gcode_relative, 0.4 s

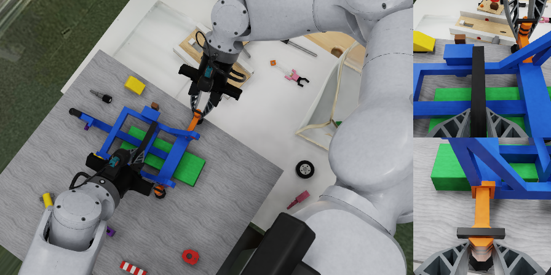R 313 -222 173, -9 70 -71, 99 15 1, 15. L 359 -66 217, 11 -70 -70, -99 -15 0, 12. Camera 124 22 1240, 13 -19 -97, -83 -56 0

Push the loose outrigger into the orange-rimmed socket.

T1 G91 G1 X-0.8 Y4.6 Z0.6 A0.0 B0.0 C0.0 S0.0
T2 G91 G1 X0.0 Y0.0 Z0.0 A0.0 B0.0 C0.0 S0.0
